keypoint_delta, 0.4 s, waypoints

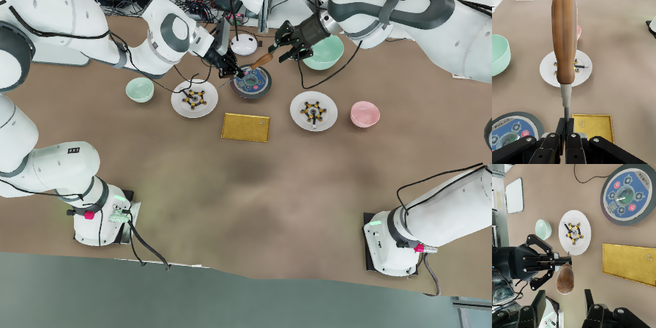R 105 663 667, -70 71 4, 71 70 -5, 49. L -10 771 682, 70 71 -5, -8 0 -100, 5. Camera 1044, 1 92 40, 100 -1 0

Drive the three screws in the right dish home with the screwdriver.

R479522508502501502495495502 L500500499500500507500500497
